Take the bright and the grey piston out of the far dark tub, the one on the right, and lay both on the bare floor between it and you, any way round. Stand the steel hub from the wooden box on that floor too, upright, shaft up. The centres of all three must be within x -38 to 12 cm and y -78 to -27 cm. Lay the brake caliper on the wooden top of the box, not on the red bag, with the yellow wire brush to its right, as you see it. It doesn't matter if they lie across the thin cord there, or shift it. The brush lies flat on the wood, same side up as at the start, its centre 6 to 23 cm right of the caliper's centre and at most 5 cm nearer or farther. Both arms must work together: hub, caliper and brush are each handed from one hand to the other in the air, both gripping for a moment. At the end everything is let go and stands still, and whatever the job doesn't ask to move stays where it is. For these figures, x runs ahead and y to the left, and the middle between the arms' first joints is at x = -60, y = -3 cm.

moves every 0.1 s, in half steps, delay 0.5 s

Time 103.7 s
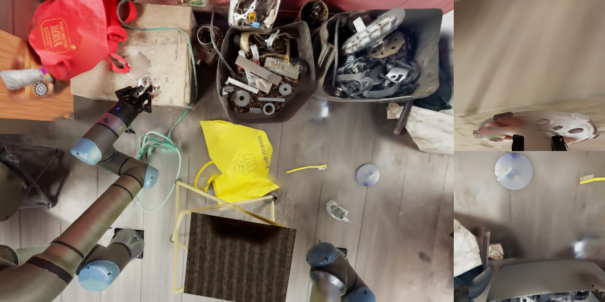C596 R635611198506587549400502508088 L420683294533558575409500540022

L509464496
L509464496
L509464496
L509464496
L507472497
L504484499
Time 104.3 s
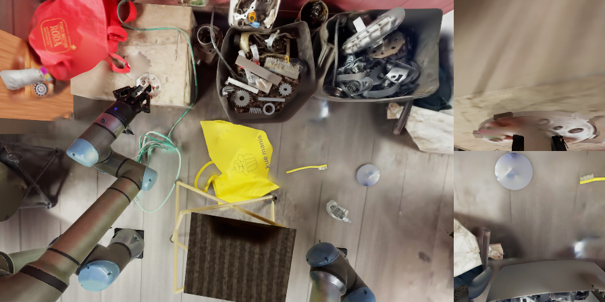C596 R635611198506587549400502508088 L420678293533558574409500540022

L503492501
L501494502
L501494502
L501494502
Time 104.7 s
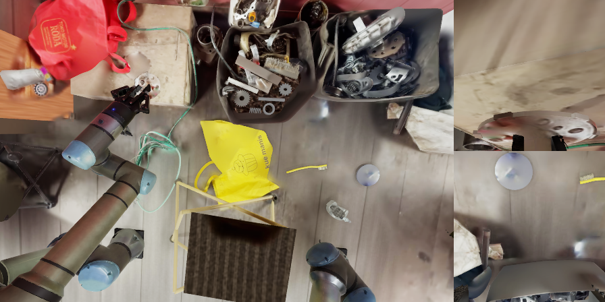C596 R635611198506587549400502508088 L422673292533558574409500540022

L501494502
L500496500
hold
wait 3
L532496500500508500490
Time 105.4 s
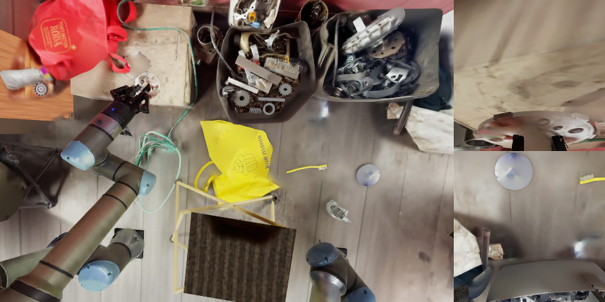C596 R635611198506587549400502508088 L422672292533558575409500540022

L618484499499528503490
L737466486497560503490
L838446451496586506490
L736462457497562503490
L758446418497568503490
L795428369498582501490
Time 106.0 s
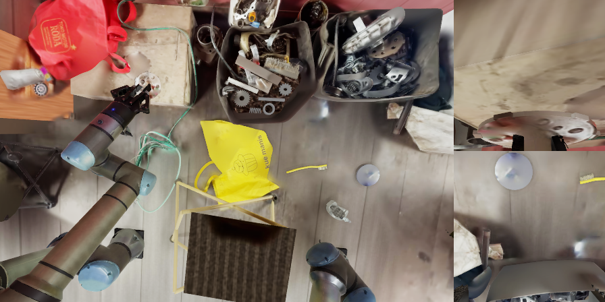C596 R635611198506587549400502508088 L426671292535558574410500543022

L758432381500572500490
L720434360499566498490
L707424339499568496490
L682430356500560494490
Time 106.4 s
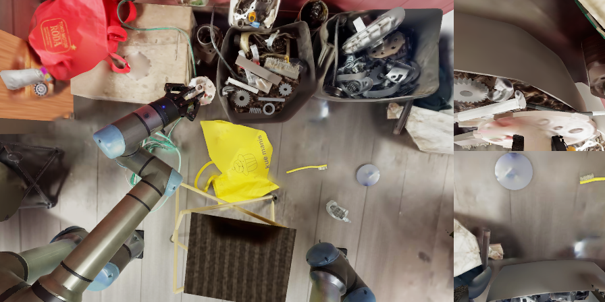C596 R635611198506587549400502508088 L472663286560560553434499575022

L617450387500542496490
L574468421499528498490
L562472435499522498490
L513500484
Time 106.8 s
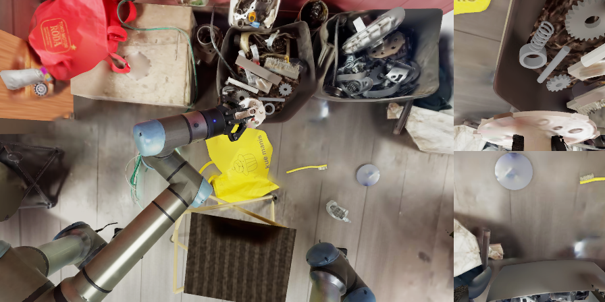C596 R635611198506587549400502508088 L520649261578560519476500597022

L502504499
L502504499
hold
hold
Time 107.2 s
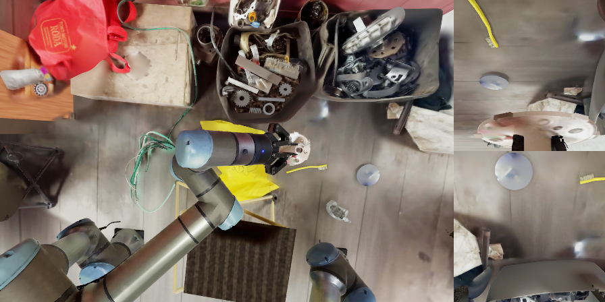C596 R635611198506587549400502508088 L544638240582558496505500600022

R493500509500494500500
R473498530498476501500
R441496564498450501500
R405498593496426501500
R369504614497408503500
R335512621500396504500
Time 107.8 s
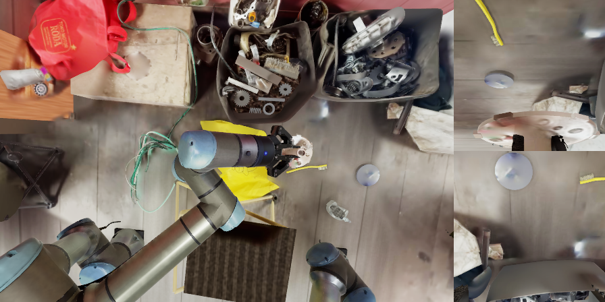C596 R635611198505587549400502508088 L545639239582558495506500600022

R305520617502390506500
R281532605503390507500
R270540586504394509500
R273546563506404510500
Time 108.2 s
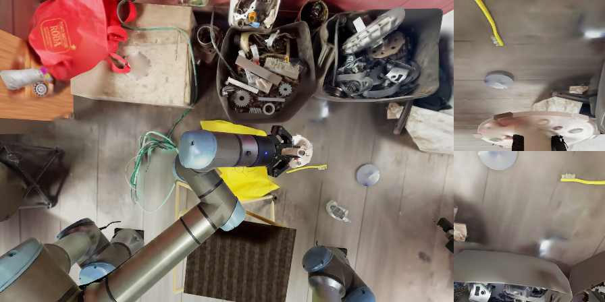C596 R623611211488587547404501474088 L545639239582558495506500600022

R296546539506418510500
R336540519506436509500
R395528507502460506500
R454512503501484504500
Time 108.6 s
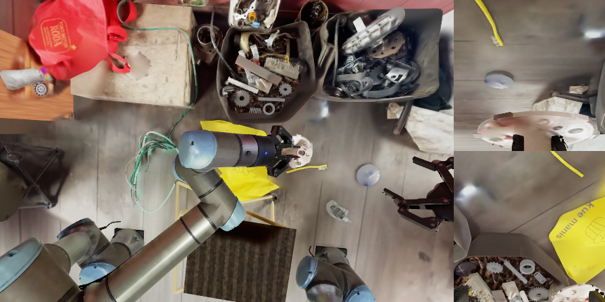C596 R592614230461586531436499423088 L545639239582558495506500600022

R490502502
hold
hold
hold
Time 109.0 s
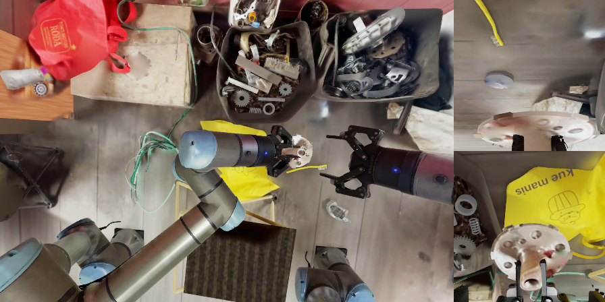C596 R551623238444582506489500401088 L545639239582558495506500600022

R499510498500500500464
R497518499500498500464
R497520499500498500466
R496518500500498500482
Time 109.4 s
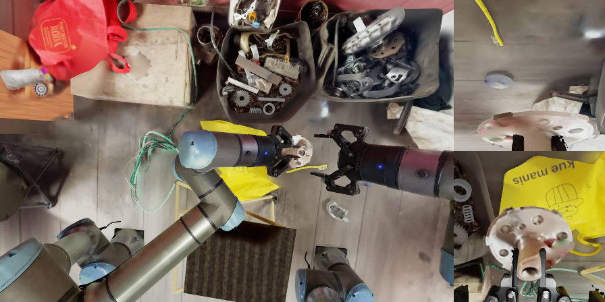C596 R548624239442582504493500400088 L545639239582558495506500600022

R494518500
R494518500
R494514500
R493514498
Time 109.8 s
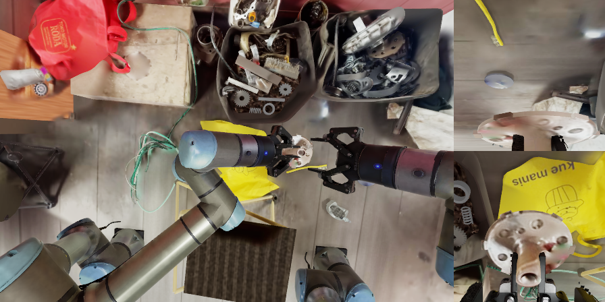C596 R548625238442582504494500400063 L545639239582558495506500600022

R494512500
R494512500
R496510500
R494510500
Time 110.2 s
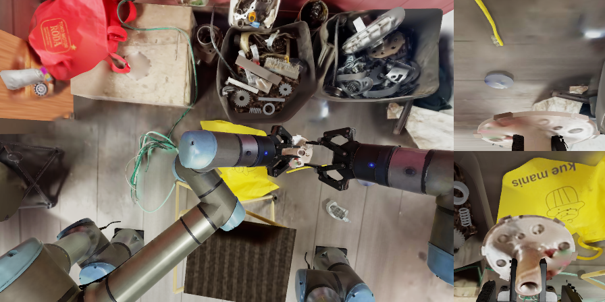C596 R547628238442582504494500400052 L545639239582558495506500600022

R496510500
R496508500
R496508500
R496506500
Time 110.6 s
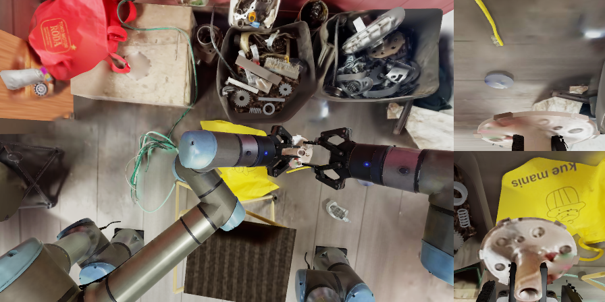C596 R546630238442582504494500400052 L545639239582558495506500600022

R496506500
R496506501
R496506501
R496508501
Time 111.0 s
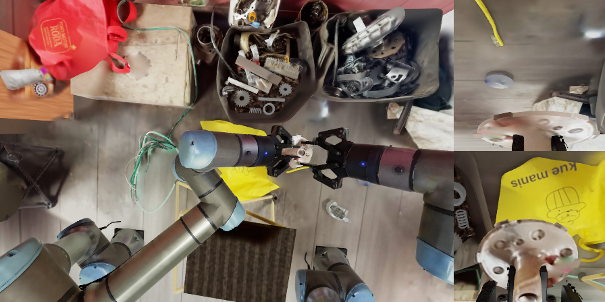C596 R545632238442582503494500400052 L545639239582558495506500600022

R496506500
R496506500
R496506500
R496508500
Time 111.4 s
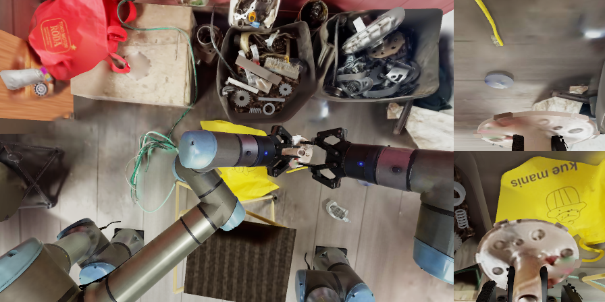C596 R545632238442582503494500400052 L545639239582558495506500600022

R496508500
R496506500
R498504501500500500460
R498502501500500500460
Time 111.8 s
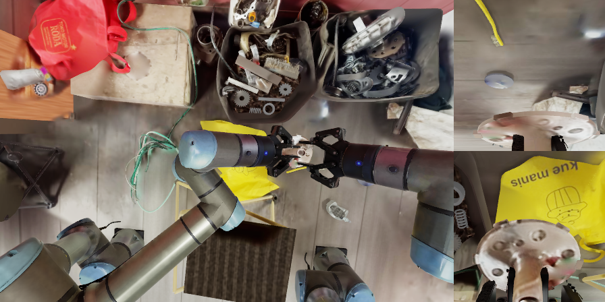C596 R544633238442582503494500400052 L545639239582558495506500600022

R500502500498500501460
R500502500498500501466
R500502500498500501477
R498500501500500500477
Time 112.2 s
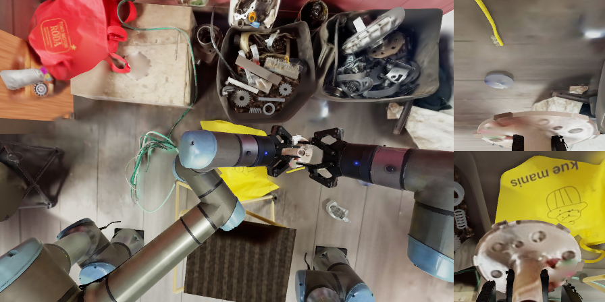C596 R544634238442582504494500400051 L545639239582558495506500600022

R498500501500500500477
hold
hold
hold
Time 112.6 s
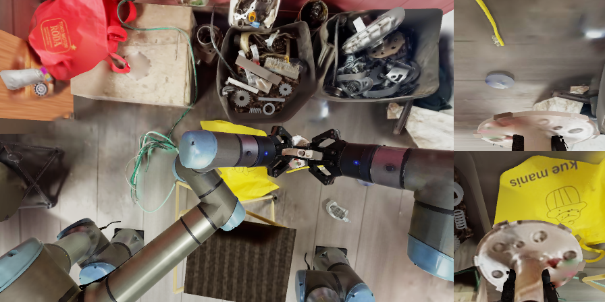C596 R544634238442582503494500400023 L545639239582558495506501600022

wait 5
L498498501500500500533
L498498501500500500533
L498498501500500500533
L499498498500502500523
L491492499500502500510
L480488499
L475484501
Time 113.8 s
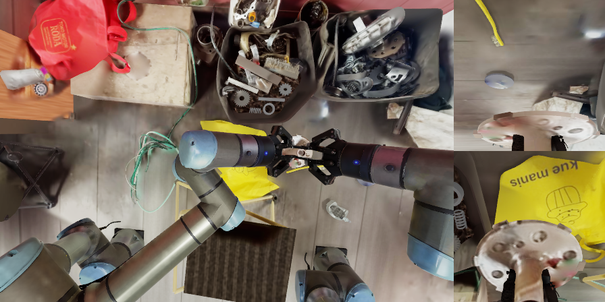C596 R544634238442582503494500400023 L545639239582558495506500600027

L474486499
L475484501501500508532
L473486502500500517532
L474484504502498521531
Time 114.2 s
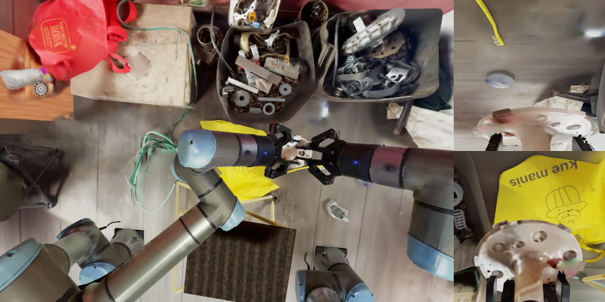C596 R544634238442582503494499400023 L544638239582557494507500600055

L475482501502500521517
L474482499502500521500
L475482501501500523500
L485490500501500514500
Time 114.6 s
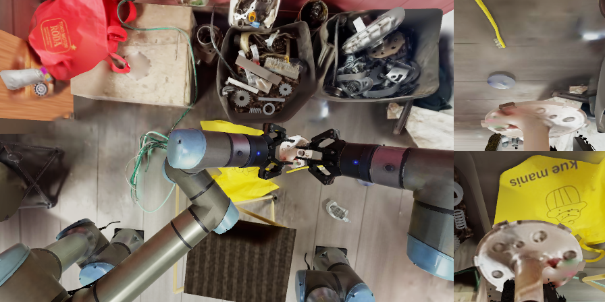C596 R544634238442582503494500400023 L539635239580560494507500600063

L496496500
hold
hold
hold
